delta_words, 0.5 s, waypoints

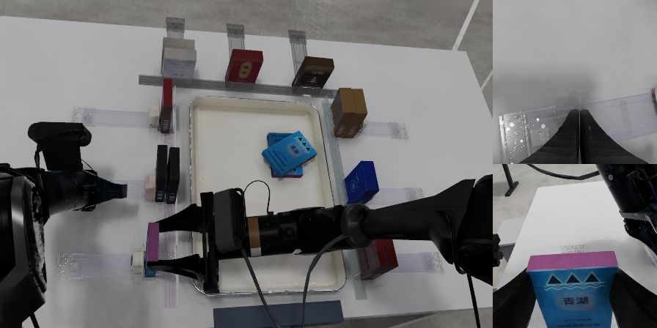R 11 638 198, -96 26 -8, -7 7 100, 51. L -95 702 311, 27 84 48, 96 -27 -7, 0. Camera 719, 19 87 46, 98 -21 0

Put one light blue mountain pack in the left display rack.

R left 3 down 5 near 3 tipaway 1 ccw 1 tipright 1 close 4 L down 8 near 10 tipnear 2 cw 1 tipleft 1
